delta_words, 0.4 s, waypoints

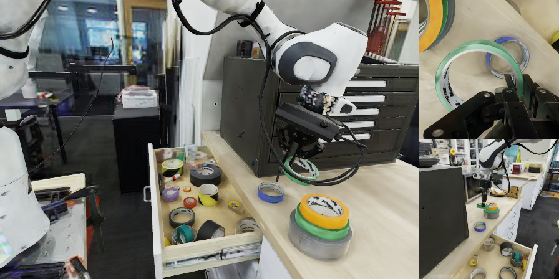R 234 282 596, -14 96 24, -78 -26 57, 11. Camera 439, 1 36 93, 100 -4 0

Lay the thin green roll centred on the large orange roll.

R right 17 up 20 near 93 tipnear 13 cw 1 tipright 7 close 11
